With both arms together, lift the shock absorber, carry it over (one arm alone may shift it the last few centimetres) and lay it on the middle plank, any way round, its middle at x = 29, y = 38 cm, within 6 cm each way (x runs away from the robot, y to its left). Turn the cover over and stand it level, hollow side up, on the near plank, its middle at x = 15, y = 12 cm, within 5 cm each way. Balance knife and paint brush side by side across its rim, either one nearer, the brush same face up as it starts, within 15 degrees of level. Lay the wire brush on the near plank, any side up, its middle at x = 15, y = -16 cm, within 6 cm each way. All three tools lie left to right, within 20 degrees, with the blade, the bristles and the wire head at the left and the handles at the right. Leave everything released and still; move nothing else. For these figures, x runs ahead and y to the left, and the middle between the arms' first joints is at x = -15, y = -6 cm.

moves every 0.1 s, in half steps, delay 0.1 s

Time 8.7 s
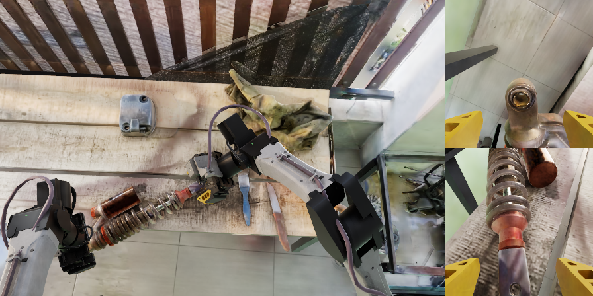C567 R476715312420552469462498593066 L412715273488599494461501592068

R493550489497502494500 L498532498
R497538490497502494500 L498518496
R501536490497502494500 L498516498
R503536492497502494500 L498514500
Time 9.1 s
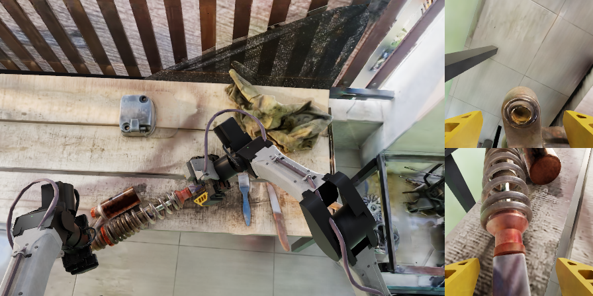C567 R474719311420551468462499593066 L411719273488599493461502592068

R503540490497502494500 L500518498
R503542488497502494500 L500516496
R503540488497502494500 L500516498
R503540488497502492500 L500518498
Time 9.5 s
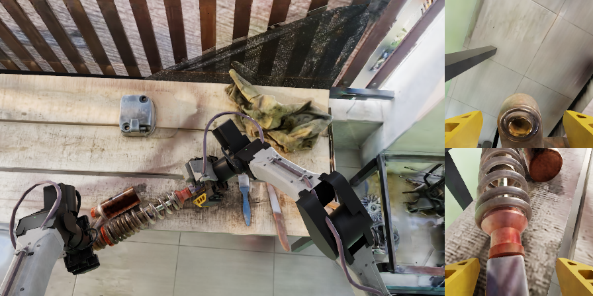C567 R473721311420551468462499593066 L411722273487599494461501592068

R507536489497502492500 L502514496
R507530491499502494500 L505510494
R509526493499502494500 L507506495496504498500
R511524493499502494500 L507506495496504498500
